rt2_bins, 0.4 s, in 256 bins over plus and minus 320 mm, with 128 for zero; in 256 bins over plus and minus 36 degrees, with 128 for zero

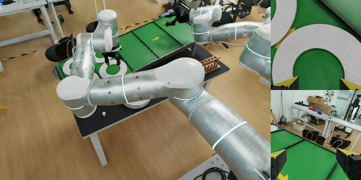R 938 -252 265, 75 57 -34, 65 -74 17, 85. L 814 247 127, 7 -1 -100, -70 -71 -4, 59. Camera -86 567 958, 57 -31 -76, -49 -87 -1

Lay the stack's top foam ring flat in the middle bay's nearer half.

0 128 128 128 128 128 128 0 71 125 133 129 134 127 78
